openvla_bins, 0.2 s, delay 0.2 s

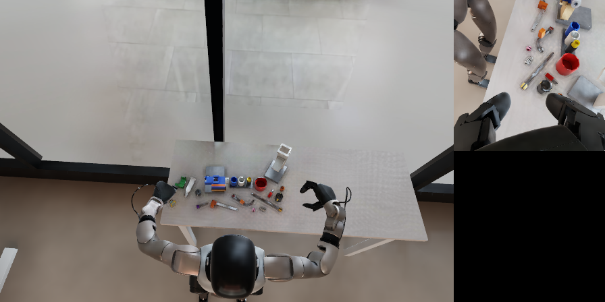R 314 191 1112, -64 33 69, -13 -93 33, 42, tips -13 58 129, -14 108 127, -47 42 59. L -269 214 1261, -10 39 92, 62 -70 36, 29, tips 7 66 124, 8 101 131, 45 42 56. Camera 1254, 1 -48 -88

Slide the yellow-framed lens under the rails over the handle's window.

128 128 128 128 128 128 105 128 128 128 128 128 128 128 128 128 128 128 128 128 128 128 95 128 128 128 128 128 128 128 128 128
